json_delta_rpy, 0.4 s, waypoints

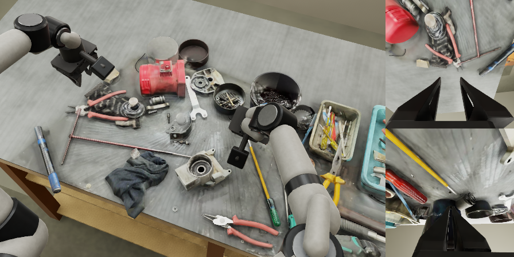R 550 -157 61, 39 -2 -92, 10 99 2, 6. L 505 304 137, -1 0 -100, -98 18 1, 41. Camera 4 -191 947, 48 18 -86, 35 -94 0

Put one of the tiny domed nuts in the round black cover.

{"right": {"position": {"x": 49.6, "y": 74.6, "z": 2.5}, "rotation": {"roll": 10.0, "pitch": -2.1, "yaw": -26.4}, "grip": 0.00}, "left": {"position": {"x": -0.1, "y": 0.1, "z": -0.1}, "grip": 0.47}}
